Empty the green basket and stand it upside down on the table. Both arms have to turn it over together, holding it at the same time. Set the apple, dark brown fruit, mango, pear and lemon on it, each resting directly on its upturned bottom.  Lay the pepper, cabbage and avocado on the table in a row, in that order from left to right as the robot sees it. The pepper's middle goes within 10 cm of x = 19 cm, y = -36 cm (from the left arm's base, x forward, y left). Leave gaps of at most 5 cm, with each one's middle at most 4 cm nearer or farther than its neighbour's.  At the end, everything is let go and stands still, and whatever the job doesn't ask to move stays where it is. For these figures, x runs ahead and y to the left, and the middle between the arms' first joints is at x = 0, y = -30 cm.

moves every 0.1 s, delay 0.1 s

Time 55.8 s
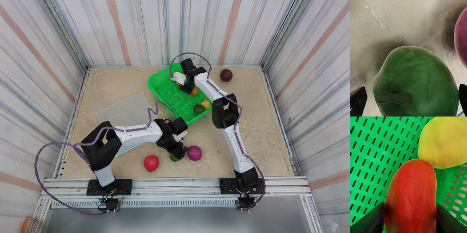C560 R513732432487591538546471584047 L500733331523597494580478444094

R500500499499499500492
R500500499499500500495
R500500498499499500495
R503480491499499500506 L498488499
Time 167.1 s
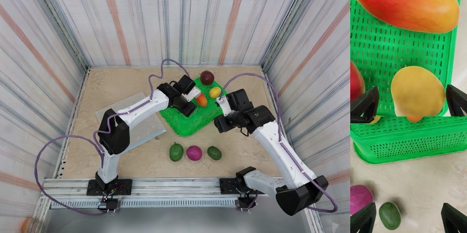C560 R548688352481589541590499544066 L513702378533589532572498430069

L456458458
L459471462
L470482472
L475486477
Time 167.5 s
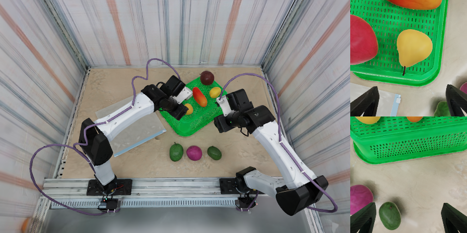C560 R548688352481589541590499544066 L503693368534588533572498430069

L477486479
L476484478
L478481480
L481481482
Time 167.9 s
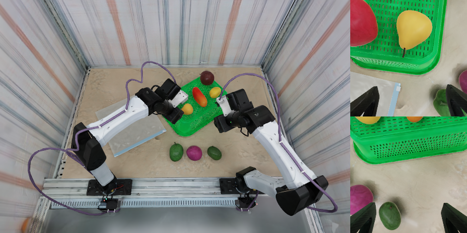C560 R548688352481589541590499544066 L499692364533589532572498430069

L482485484
L483487485
L483488485
L484487485
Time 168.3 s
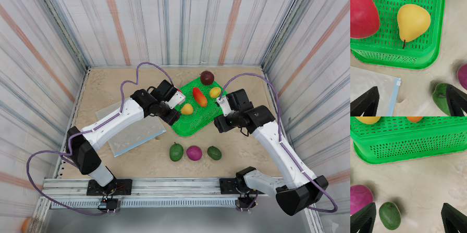C560 R548688352481589541590499544066 L496691361533589532572498430069

L484486486
L486487488
L488488490
L489490490
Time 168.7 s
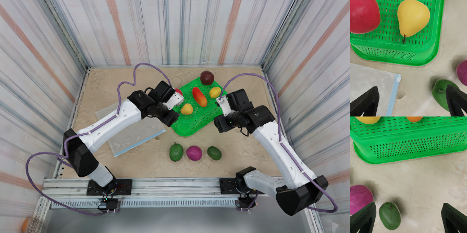C560 R548688352481589541590499544066 L495690360534588532572498430069

L490490491
L490490491
L490489492
L491490493
L494494495
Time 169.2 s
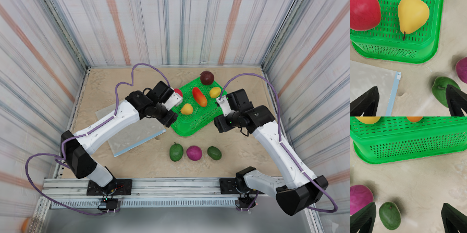C560 R548688352481589541590499544066 L493688358534588533571498430069

L498499497
L500502499
L500502500
L501502501
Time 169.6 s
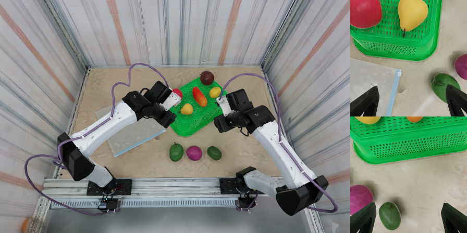C560 R548688352481589541590499544066 L492687357534588533571499430069

L501502501
L501501501
L501501501
L501501501
L502501501
L501501501
L501501501
hold
L502501501
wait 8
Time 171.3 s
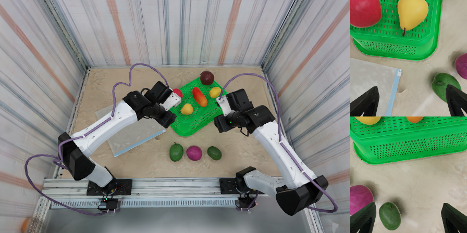C560 R548688353481589541590499544066 L492688357533589532571499430069

done
